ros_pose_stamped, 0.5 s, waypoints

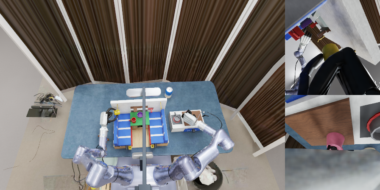R 438 -389 160, 58 -31 -76, 28 94 -17, 58, tips -21 85 133, -33 132 147, -31 77 88, -46 80 76, -61 81 63. L 438 193 231, 35 -93 12, 74 35 57, 36, tips 20 90 119, 42 122 140, 32 81 73, 48 82 65, 64 82 55. Camera -92 9 1389, 51 -2 -86, -3 -100 0
right_pose: {position: {x: 0.4384, y: -0.3893, z: 0.1598}, orientation: {x: 0.107, y: 0.931, z: -0.128, w: 0.324}}
right_gripper: {position: 0.0580}
right_thumb: {thumb_x: -0.0213, thumb_y: 0.0852, thumb_z: 0.1325}
right_index: {index_x: -0.0329, index_y: 0.1321, index_z: 0.1468}
right_middle: {middle_x: -0.0309, middle_y: 0.0774, middle_z: 0.0881}
right_ring: {ring_x: -0.0462, ring_y: 0.0796, ring_z: 0.0756}
right_little: {little_x: -0.0611, little_y: 0.0812, little_z: 0.0634}
left_pose: {position: {x: 0.4380, y: 0.1932, z: 0.2314}, orientation: {x: 0.524, y: 0.407, z: -0.222, w: 0.714}}
left_gripper: {position: 0.0363}
left_thumb: {thumb_x: 0.0200, thumb_y: 0.0905, thumb_z: 0.1187}
left_index: {index_x: 0.0418, index_y: 0.1221, index_z: 0.1396}
left_middle: {middle_x: 0.0318, middle_y: 0.0814, middle_z: 0.0734}
left_ring: {ring_x: 0.0484, ring_y: 0.0820, ring_z: 0.0652}
left_little: {little_x: 0.0643, little_y: 0.0821, little_z: 0.0554}

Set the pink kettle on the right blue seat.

right_pose: {position: {x: 0.4552, y: -0.3917, z: 0.1312}, orientation: {x: 0.089, y: 0.933, z: -0.126, w: 0.326}}
right_gripper: {position: 0.0217}
right_thumb: {thumb_x: -0.0197, thumb_y: 0.0899, thumb_z: 0.1274}
right_index: {index_x: -0.0329, index_y: 0.1227, index_z: 0.1457}
right_middle: {middle_x: -0.0308, middle_y: 0.0775, middle_z: 0.0880}
left_pose: {position: {x: 0.4381, y: 0.1932, z: 0.2315}, orientation: {x: 0.524, y: 0.406, z: -0.222, w: 0.715}}
left_gripper: {position: 0.0000}
left_thumb: {thumb_x: 0.0201, thumb_y: 0.0903, thumb_z: 0.1190}
left_index: {index_x: 0.0418, index_y: 0.1223, index_z: 0.1396}
